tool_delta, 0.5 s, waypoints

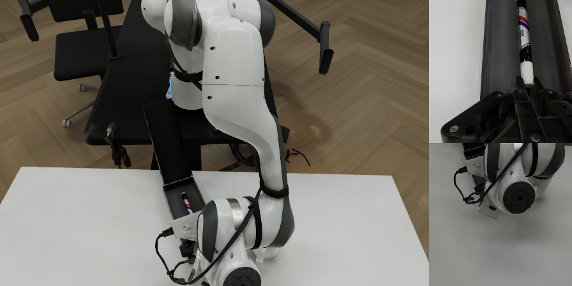R -41 808 420, -26 72 65, 93 0 37, 14. Camera 827, 0 73 68, 100 0 0

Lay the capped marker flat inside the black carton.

R500499500500500500520
